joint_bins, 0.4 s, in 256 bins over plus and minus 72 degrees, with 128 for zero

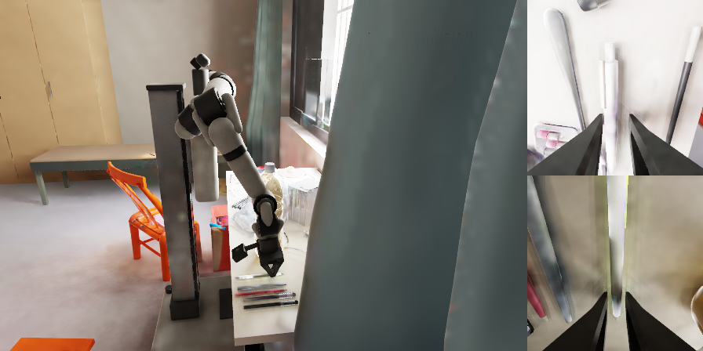R joints -45 90 -89 -91 -101 -21 10, 183 -463 15, 11 7 -99, 0 100 7, 17. L joints -40 99 -90 -112 -18 4 -25, 148 407 12, 0 -1 -100, -99 10 0, 24. Camera 46 -1248 614, 13 93 -34, 99 -14 0

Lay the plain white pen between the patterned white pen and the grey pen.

128 128 128 128 129 128 128 47 128 128 128 128 128 128 128 69
